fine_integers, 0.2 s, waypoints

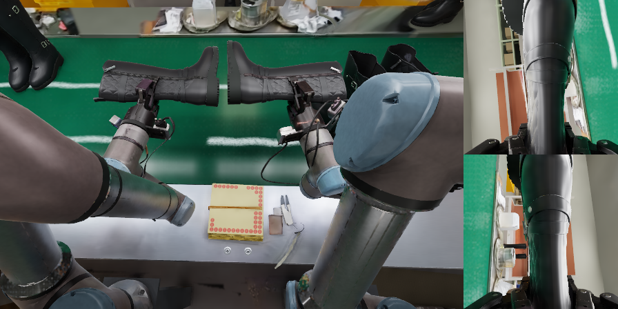R 578 -147 288, 97 25 6, -5 -3 100, 45. L 578 248 286, 99 -13 -4, -3 13 -99, 45. Camera 79 3 780, 48 3 -88, 3 -100 -2
57769,-14673,28810,10598,13375,14383,4472,57808,24795,28559,-10707,13884,-11852,4468

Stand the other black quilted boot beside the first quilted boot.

57769,-14673,28810,10586,13363,14385,438,59881,31324,26824,-8987,14785,-8636,438
